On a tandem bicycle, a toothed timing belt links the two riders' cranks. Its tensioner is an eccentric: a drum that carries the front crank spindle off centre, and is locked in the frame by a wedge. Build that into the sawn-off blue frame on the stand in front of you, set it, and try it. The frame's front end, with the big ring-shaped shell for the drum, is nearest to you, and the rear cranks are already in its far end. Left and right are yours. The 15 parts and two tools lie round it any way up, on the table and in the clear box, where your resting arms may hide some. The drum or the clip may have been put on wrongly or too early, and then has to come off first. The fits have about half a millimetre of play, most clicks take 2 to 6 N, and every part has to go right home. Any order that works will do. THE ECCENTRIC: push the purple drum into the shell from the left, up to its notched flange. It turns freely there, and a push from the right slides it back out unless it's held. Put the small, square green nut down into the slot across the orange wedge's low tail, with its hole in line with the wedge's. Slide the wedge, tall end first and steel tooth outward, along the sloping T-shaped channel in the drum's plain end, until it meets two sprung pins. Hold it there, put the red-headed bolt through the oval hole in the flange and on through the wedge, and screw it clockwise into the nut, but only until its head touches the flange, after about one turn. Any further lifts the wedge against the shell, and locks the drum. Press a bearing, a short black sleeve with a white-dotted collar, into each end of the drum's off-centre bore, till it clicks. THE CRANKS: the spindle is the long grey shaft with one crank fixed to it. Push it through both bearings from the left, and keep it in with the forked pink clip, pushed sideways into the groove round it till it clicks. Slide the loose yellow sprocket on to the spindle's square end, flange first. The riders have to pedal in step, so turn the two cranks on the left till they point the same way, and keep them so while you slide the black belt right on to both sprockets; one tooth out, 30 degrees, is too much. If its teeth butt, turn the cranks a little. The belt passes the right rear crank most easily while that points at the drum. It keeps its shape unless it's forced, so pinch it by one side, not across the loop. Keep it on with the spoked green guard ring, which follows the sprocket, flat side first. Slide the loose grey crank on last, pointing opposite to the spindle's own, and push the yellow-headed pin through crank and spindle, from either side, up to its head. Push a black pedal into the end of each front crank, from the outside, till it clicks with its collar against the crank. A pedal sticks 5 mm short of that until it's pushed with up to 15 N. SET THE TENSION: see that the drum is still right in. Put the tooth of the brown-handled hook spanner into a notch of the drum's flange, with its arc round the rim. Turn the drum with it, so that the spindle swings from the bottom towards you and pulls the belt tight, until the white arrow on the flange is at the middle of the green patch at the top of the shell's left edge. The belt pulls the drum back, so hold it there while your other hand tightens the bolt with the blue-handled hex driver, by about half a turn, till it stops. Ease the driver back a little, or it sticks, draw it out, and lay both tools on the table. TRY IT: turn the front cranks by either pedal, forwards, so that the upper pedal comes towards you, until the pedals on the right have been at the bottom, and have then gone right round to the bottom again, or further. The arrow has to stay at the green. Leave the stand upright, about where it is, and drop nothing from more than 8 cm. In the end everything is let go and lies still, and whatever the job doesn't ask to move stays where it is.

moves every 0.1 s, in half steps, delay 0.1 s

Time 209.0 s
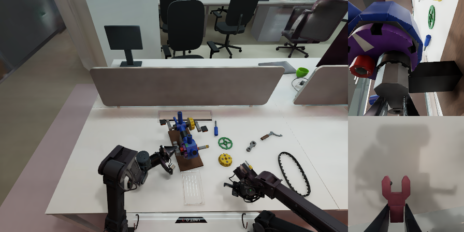C548 R570708314490598517595514473018 L505691367585500552497600504017

R427470537507494547490 L509484495506504497490
R426470545511496547490 L509484495506504497490
R427470555513498547490 L509484495506504497490
R430470559513500547490 L509484495506504497490
R452478542509500533490 L509484495506504497490
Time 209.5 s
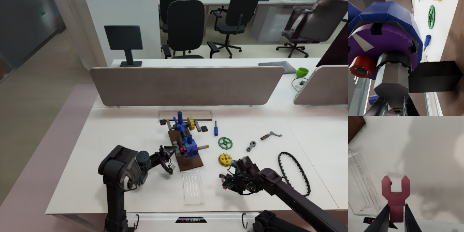C548 R556703323459589521586545476018 L505691367585500552497600504017

R454478543511500533490 L509484495506504497490
R451478554511502537490 L509484495506504497490
R445472567515504546490 L509484495506504497490
R446468571515504548490 L509484495506504497490
R451466568517502548490 L509484495506504497490
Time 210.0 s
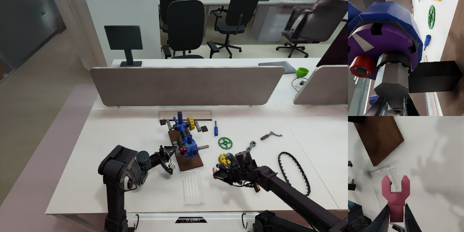C548 R546701334438574528570568476018 L505691367585500552497600504017

R457464567517500548490 L509484495506504497490
R467462562519498548490 L509484495506504497490
R472460557519498548490 L509484495506504497490
R476458546521494547490 L509484495506504497490
R483456539523490547490 L509484495506504497490
